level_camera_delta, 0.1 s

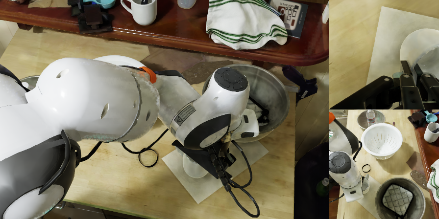R 121 909 428, -3 100 -5, -74 1 68, 7. Camera 1025, 0 84 55, 100 0 0

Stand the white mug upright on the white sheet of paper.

R503492505505498498493
